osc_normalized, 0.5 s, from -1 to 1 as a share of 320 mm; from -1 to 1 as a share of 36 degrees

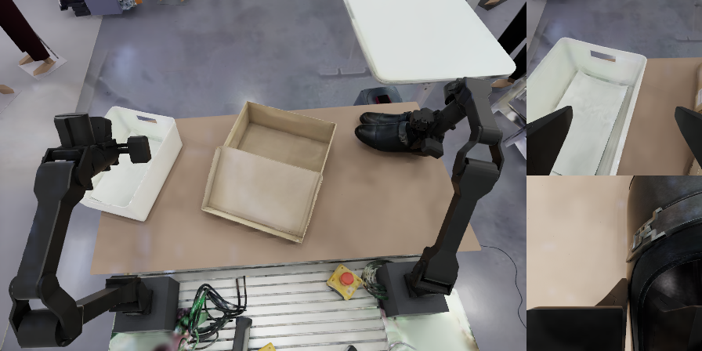R 420 -475 89, -3 35 -94, 94 -30 -15, 3. L 348 384 287, 77 -2 -64, -2 -100 1, 86. Camera -116 34 902, 49 -1 -87, -6 -100 -2

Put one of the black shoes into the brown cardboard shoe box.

[-0.009, 0.004, 0.094, -0.016, -0.108, -0.007, 1.00, 0.000, 0.000, 0.000, 0.000, 0.000, 0.000, -1.00]
